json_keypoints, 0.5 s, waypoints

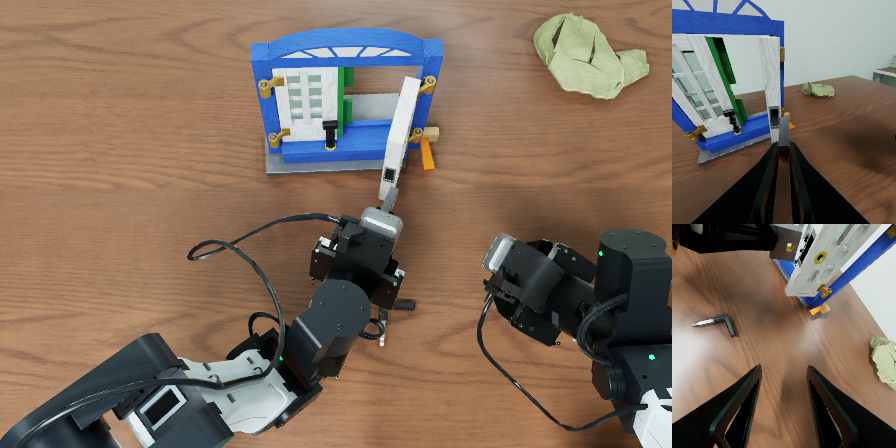R 265 -161 119, 59 47 -66, 79 -50 35, 45. L 316 -16 142, 89 -39 -22, -41 -91 -1, 10. Camera 34 36 901, 34 0 -94, 0 -100 0
{"right": {"points": [194.9, -216.9, 198.3, 239.6, -144.1, 108.0, 291.2, -176.9, 130.5]}, "left": {"points": [209.1, 31.0, 167.9, 310.2, -29.9, 141.5, 322.3, -2.6, 141.7]}}

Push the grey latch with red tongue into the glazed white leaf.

{"right": {"points": [194.7, -217.5, 197.8, 239.2, -144.0, 107.8, 291.5, -177.1, 130.9]}, "left": {"points": [217.9, 32.6, 165.3, 321.0, -23.7, 138.6, 329.0, -5.4, 138.6]}}
